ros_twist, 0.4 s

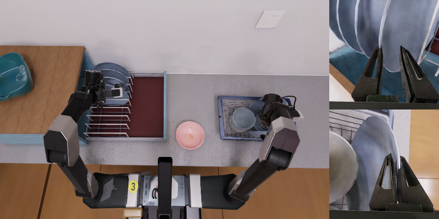R 246 -544 181, -22 -71 -67, -94 -3 33, 3. L 443 291 216, 61 3 -79, -79 0 -61, 19. Camera 5 -1 1025, 38 0 -92, 1 -100 1

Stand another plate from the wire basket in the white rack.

right_twist: {linear: {x: 0.023, y: -0.003, z: 0.031}, angular: {x: 0.00, y: 0.35, z: 0.03}}
right_gripper: {position: 0.000}
left_twist: {linear: {x: 0.000, y: 0.000, z: 0.000}, angular: {x: 0.00, y: 0.00, z: 0.00}}
left_gripper: {position: 0.020}
